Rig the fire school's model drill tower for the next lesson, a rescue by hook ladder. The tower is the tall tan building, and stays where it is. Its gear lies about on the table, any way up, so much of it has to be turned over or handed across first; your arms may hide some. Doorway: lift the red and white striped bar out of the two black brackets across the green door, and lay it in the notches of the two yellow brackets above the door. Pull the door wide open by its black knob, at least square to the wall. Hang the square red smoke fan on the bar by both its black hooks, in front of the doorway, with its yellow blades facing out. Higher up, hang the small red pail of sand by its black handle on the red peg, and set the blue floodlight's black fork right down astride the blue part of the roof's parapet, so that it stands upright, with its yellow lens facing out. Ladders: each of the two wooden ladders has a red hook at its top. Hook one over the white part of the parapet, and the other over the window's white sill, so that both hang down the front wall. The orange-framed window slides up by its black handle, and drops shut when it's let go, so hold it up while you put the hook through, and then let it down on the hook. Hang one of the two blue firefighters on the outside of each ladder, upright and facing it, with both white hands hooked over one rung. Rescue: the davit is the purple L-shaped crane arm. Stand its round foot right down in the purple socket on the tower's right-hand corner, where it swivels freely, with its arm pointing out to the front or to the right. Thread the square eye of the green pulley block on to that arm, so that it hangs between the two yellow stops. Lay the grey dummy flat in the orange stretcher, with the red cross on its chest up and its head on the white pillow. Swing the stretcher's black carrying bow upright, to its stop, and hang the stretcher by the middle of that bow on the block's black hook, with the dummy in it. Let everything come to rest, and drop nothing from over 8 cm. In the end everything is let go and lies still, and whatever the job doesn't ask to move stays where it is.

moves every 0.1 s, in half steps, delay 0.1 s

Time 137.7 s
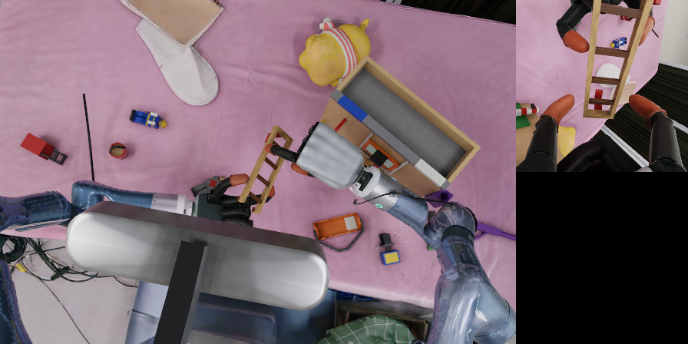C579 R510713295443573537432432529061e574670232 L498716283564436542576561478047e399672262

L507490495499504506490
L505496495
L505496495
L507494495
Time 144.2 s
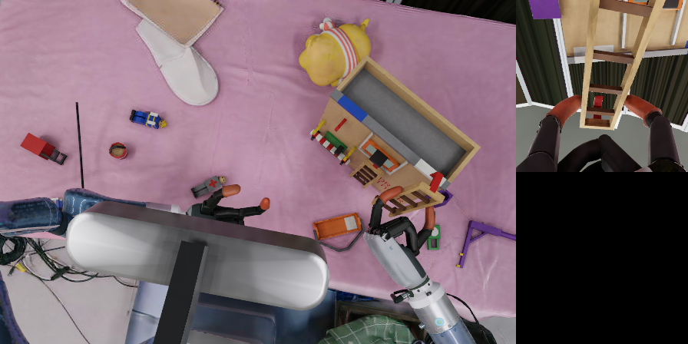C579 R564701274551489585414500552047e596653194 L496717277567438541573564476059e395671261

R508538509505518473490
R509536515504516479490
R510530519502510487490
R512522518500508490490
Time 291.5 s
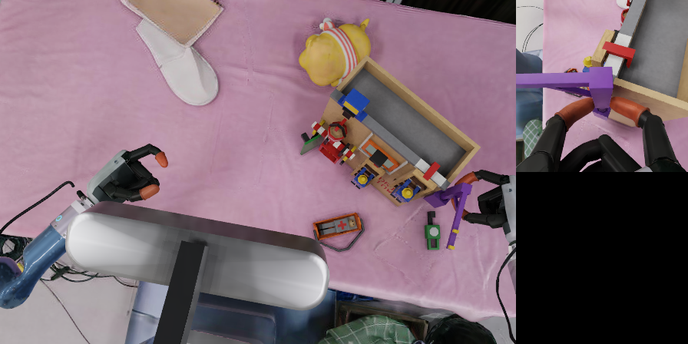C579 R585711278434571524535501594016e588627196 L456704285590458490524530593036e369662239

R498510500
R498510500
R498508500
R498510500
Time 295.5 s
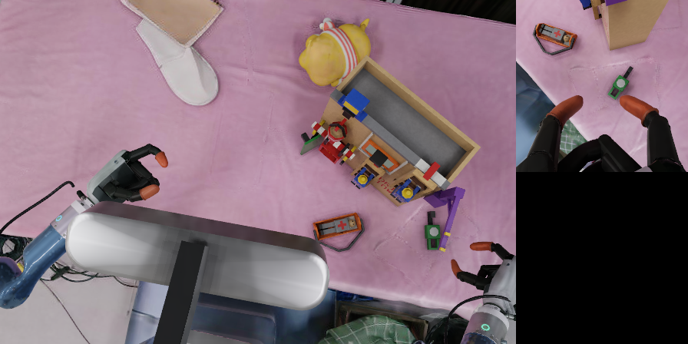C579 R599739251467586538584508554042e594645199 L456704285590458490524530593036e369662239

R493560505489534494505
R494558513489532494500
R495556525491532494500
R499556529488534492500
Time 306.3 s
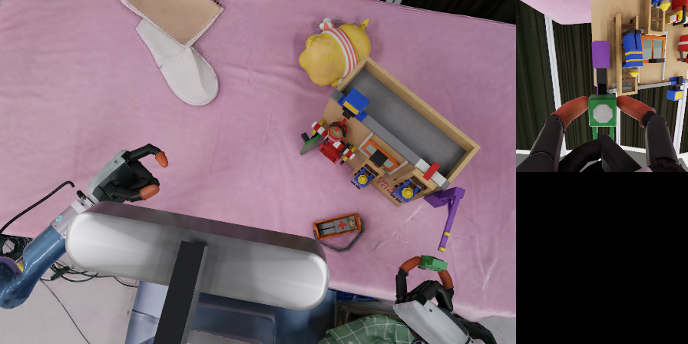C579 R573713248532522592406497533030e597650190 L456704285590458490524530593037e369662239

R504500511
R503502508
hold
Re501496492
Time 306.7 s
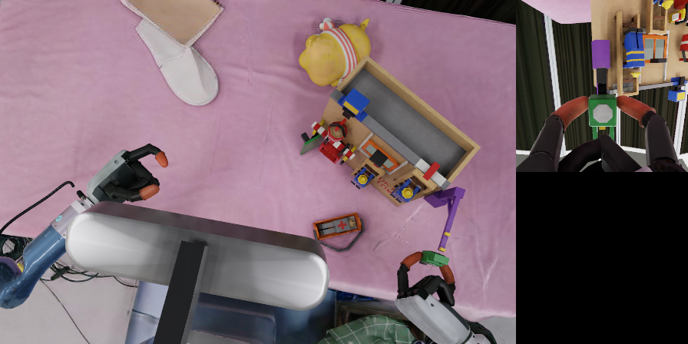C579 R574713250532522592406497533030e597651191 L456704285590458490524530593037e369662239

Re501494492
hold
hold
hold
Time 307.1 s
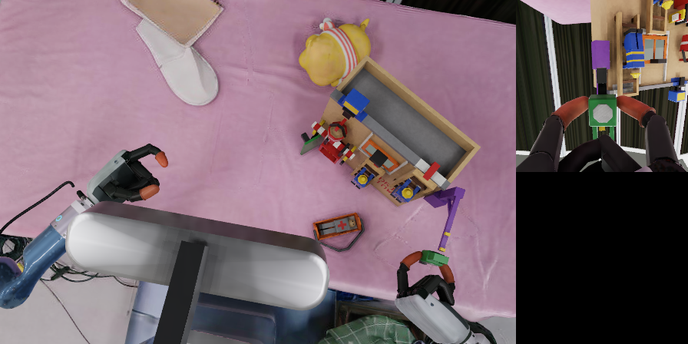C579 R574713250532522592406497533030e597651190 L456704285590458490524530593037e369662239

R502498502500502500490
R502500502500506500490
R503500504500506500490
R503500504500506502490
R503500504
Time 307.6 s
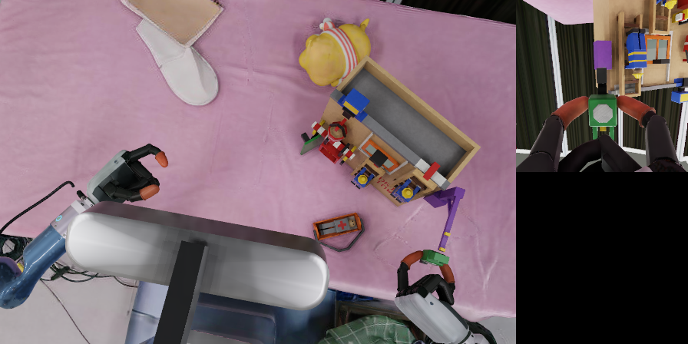C579 R574713250535522591407497536030e597650190 L456704285590458490524530593037e369662239

hold
R501500506
R502500510
R502500512
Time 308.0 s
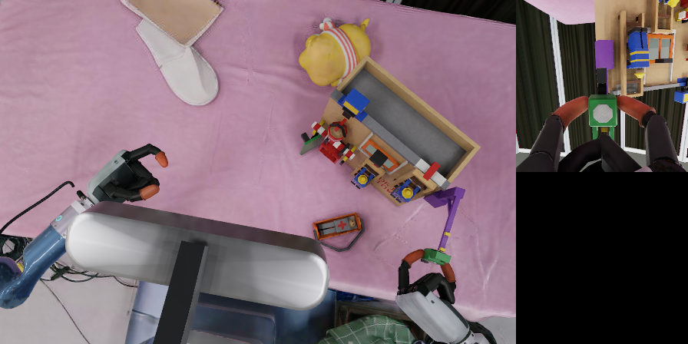C579 R575713251536522591407497537030e597650190 L456704285590458490524530593037e369662239

R502500512
R502500512
R503500514
R504500511
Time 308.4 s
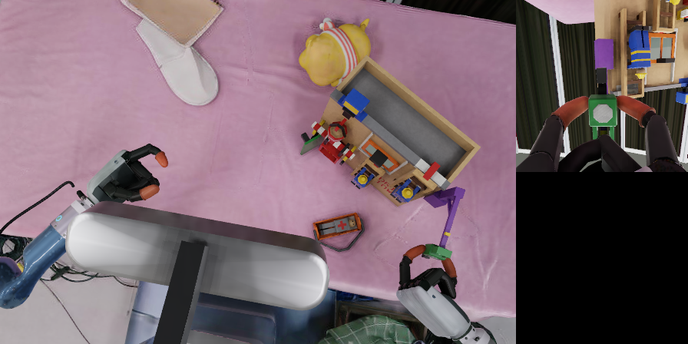C579 R575713253536522591407497537030e597650191 L456704285590458490524530593037e369662239

R504500511
R502500512
R503498514
R502500512
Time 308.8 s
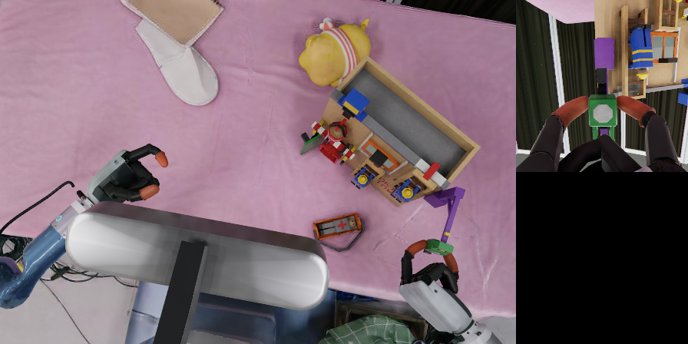C579 R576713255536522591407497537030e596650192 L456704285590458490524530593037e369662239

R502500512
R502500512
R501500508
R501500504
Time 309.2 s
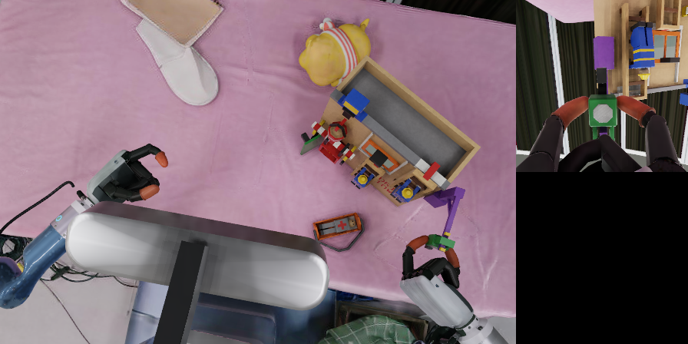C579 R577713256536522591407497537030e596650192 L456704285590458490524530593037e369662239

hold
R498504502
R498508502
R500510502
R500510502
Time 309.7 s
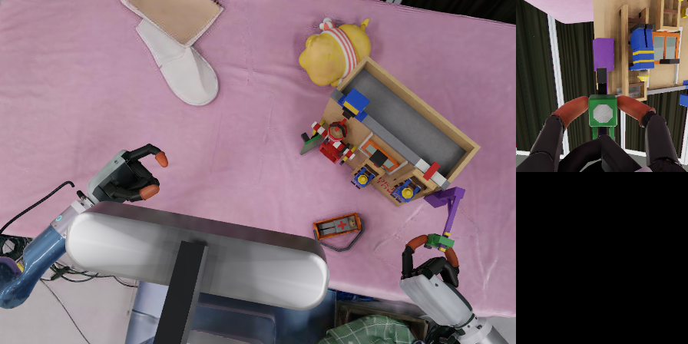C579 R577714257535522591407497537030e596651193 L456704285590458490524530593037e369662239

R500506502
hold
hold
hold
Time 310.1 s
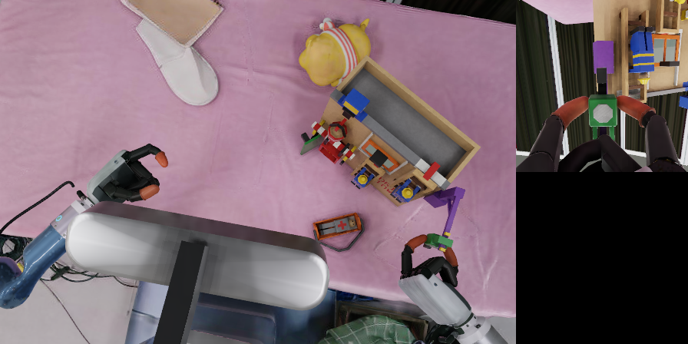C579 R577715257535522591407497537030e597652193 L456704285590458490524530593037e369662239

R500500502500500500520
R500500500500500500520
R500500500500500500516
R500500500500500500505
hold
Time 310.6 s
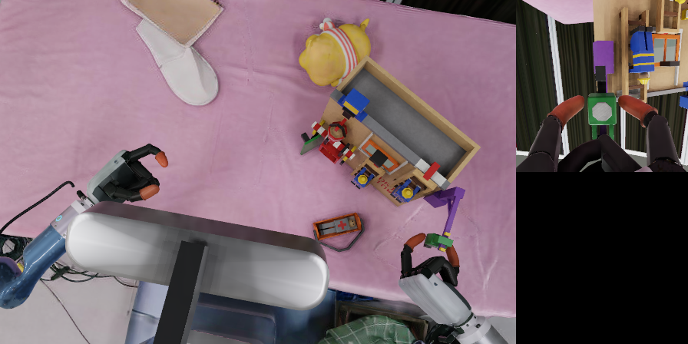C579 R577715257535522591407497537039e597652193 L456704285590458490524530593037e369662239

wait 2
R493496483
R486492466
R480494445
R478494437498502502500
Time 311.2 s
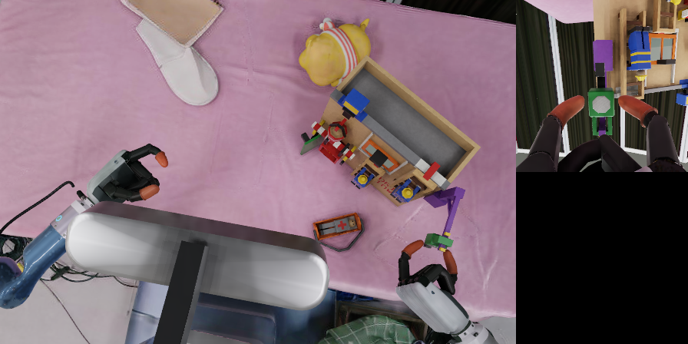C579 R575714252536521591407497537039e597652191 L456704285590458490524530593037e369662239

R474522446497506505500
R472546460495508505500
R472552471493508505500
R472556481495508507500
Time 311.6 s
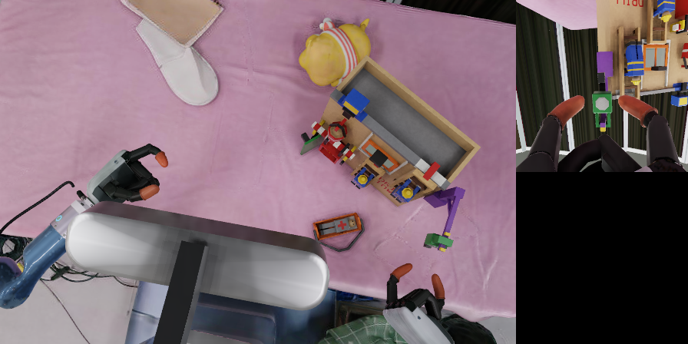C579 R570719243539523589409496541039e597656186 L456704285590458490524530593037e369662239

R470564489495508507500
R468570494495508507500
R479542496497504505500
R480542500496504503496
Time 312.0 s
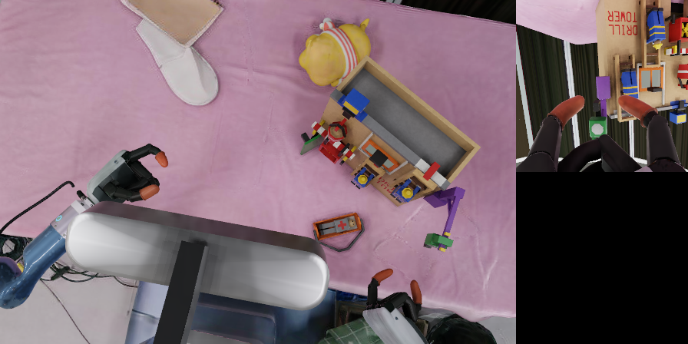C579 R565731241543527586411494546039e597667183 L456704285590458490524530593037e369662239

R476556502496508503500
R466568502495508507500
R476542500497504505500
R478542504496506503500
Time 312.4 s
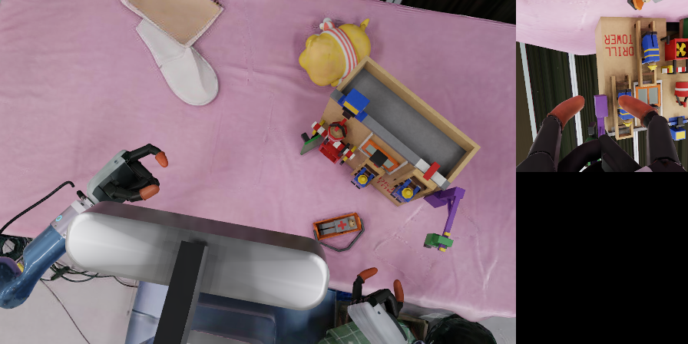C579 R560741241546531583414493550039e595676182 L456704285590458490524530593037e369662239

R475556507495508505500
R463566507495508507500
R474540505497504505500
R475542509497504505490
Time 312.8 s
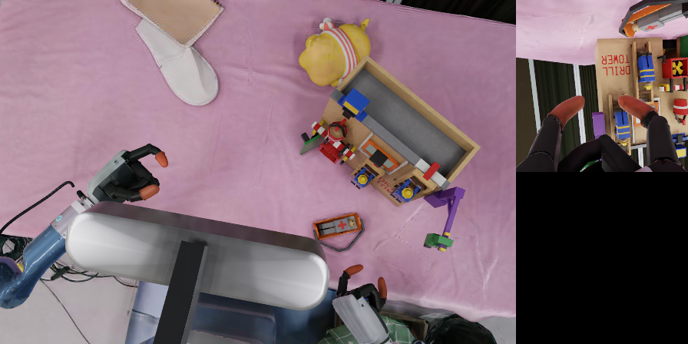C579 R555752242549534580416492554039e591686181 L456704285590458490524530593037e369662239

R474554515495508505490
R464564517493508505500
R477538510497506505500
R482538513497506505495
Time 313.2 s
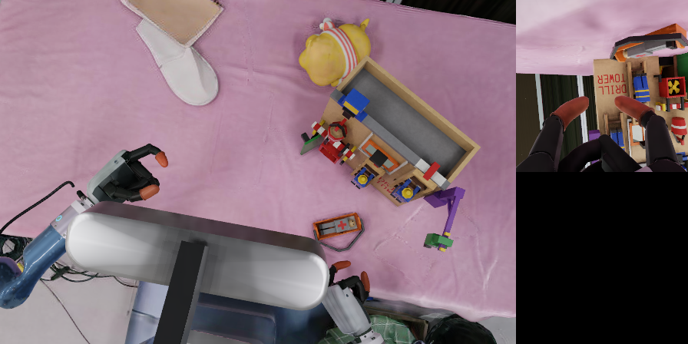C579 R550762245552538577419492559029e586694182 L456704285590458490524530593037e369662239

R484544521495506505494
R480544522495506505500
R490532524496504503495
R496524523498502502495
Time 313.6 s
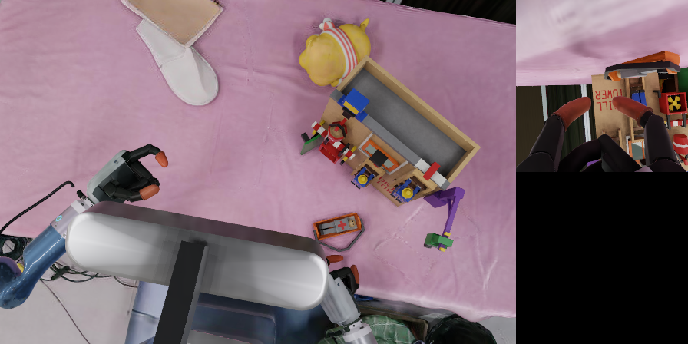C579 R548769248554542573422491562024e582700182 L456704285590458490524530593037e369662239

R502518522498502502500
R498512513
R502508512
R506506511
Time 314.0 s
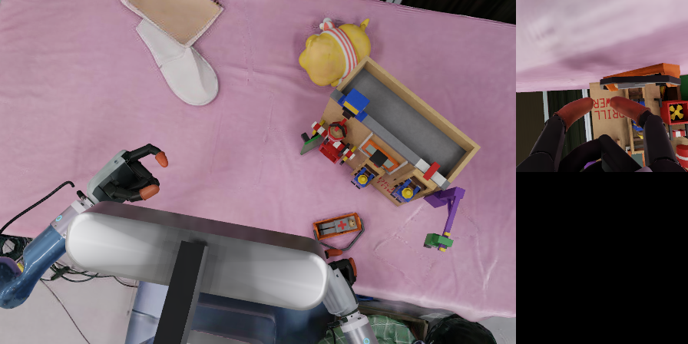C579 R548773252554544571423491564019e580703184 L456704285590458490524530593037e369662239

R508506511
R506504509
R504504509
R504504509
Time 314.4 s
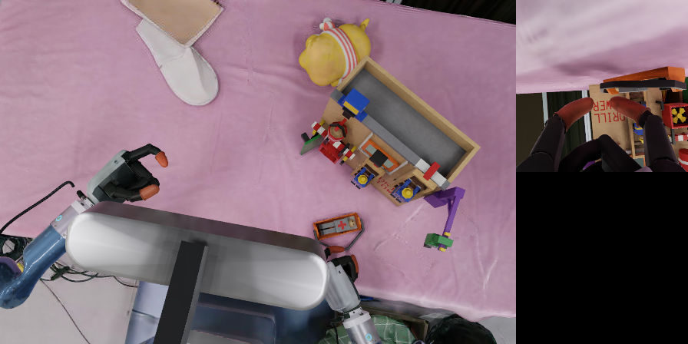C579 R549774254554544571423491564019e579703185 L456704285590458490524530593037e369662239

R504504509
R503502506
hold
hold
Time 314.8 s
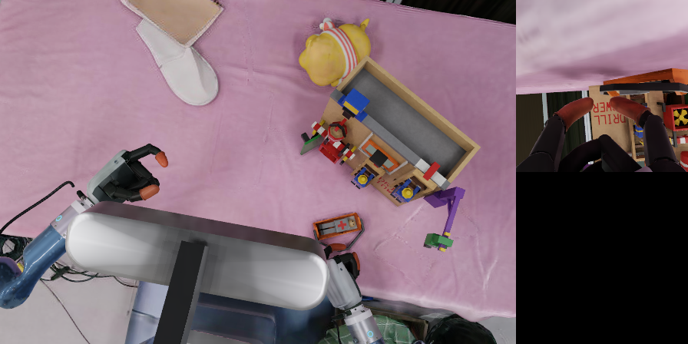C579 R550775255554544571423491564019e579703186 L456704285590458490524530593037e369662239

hold
R501502504
R503504508
R506504509
R503502508
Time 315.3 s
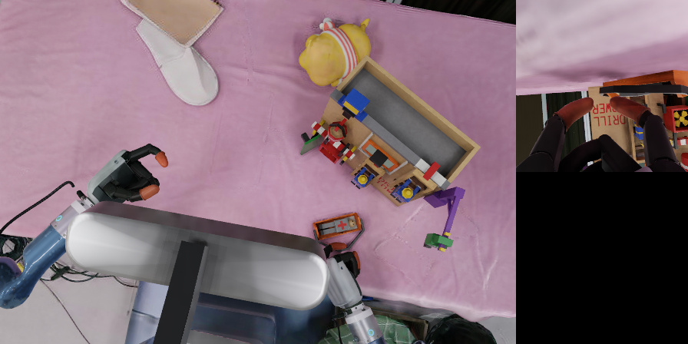C579 R551776256554544571423491564019e579704186 L456704285590458490524530593037e369662239

R503502508
R505504507
R508504509
R503502508
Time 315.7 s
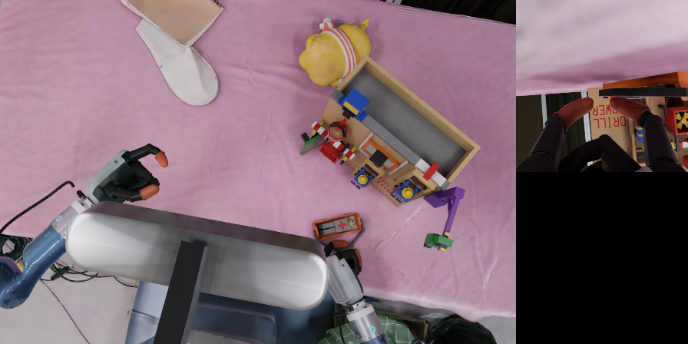C579 R552776257554544572423491564019e578704187 L456704285590458490524530593037e369662239

R503504508
R505506507
R508504509
R503502506
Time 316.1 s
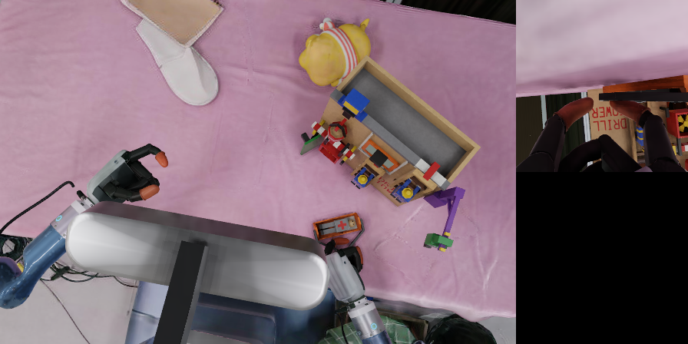C579 R553777258554544571423491564019e578705188 L456704285590458490524530593037e369662239

R503502506
R505504507
R506504509
R503502506500498498484
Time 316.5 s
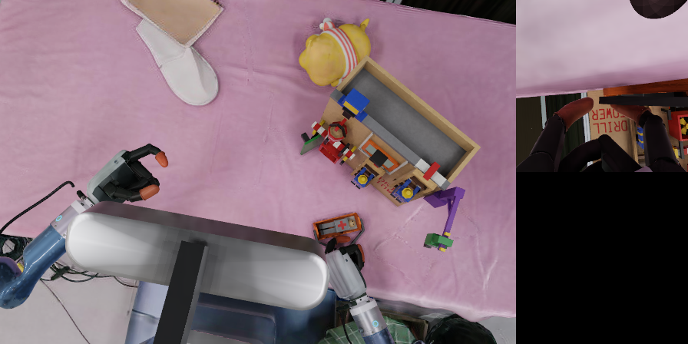C579 R554778259554544571423491564019e577705188 L456704285590458490524530593037e369662239

R500500502500498498484
hold
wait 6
R500498500496500501500
R500498498492500499500
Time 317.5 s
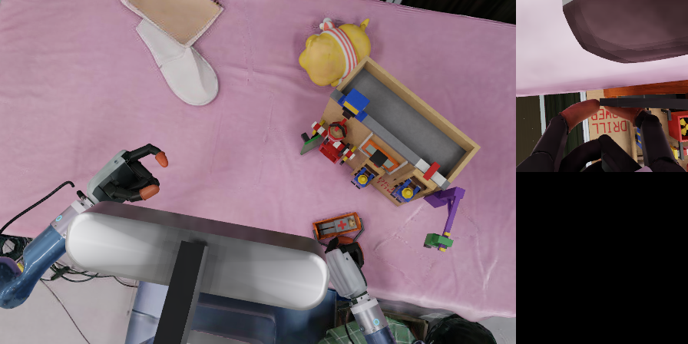C579 R554778260554544572423492563004e578704189 L456704285590458490524530593037e369662239

R502494500485502497500
R502492500481502495500
R502492502477500496500
R500490502475500495500
